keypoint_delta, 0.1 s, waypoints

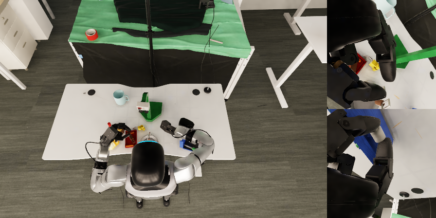R 101 1048 466, -7 100 1, 26 1 97, 17, tips 4 71 129, 2 96 125, -44 44 62. L -190 958 408, 90 42 4, 5 0 -100, 13, tips 18 -72 127, 17 -87 130, -33 -36 59. Camera 1157, 0 86 50, 100 0 0

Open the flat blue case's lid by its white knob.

R499499500498499519489498486t500500500i500500500 L501499500498502493498502506t500500500i500501500
